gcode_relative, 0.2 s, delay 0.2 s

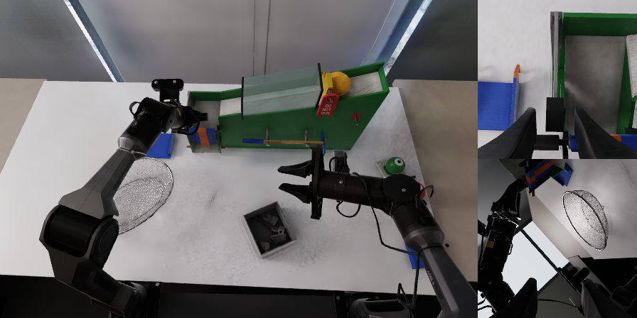R 259 -73 292, 26 89 -38, -67 -11 -73, 36. L 464 205 221, 57 2 -82, 4 -100 0, 32. Camera 3 0 875, 46 5 -89, 6 -100 -2

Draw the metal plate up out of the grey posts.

T1 G91 G1 X0.0 Y0.0 Z0.0 A0.0 B0.0 C0.0 S36.3
T2 G91 G1 X3.1 Y-0.3 Z-4.2 A0.0 B0.0 C0.0 S32.1
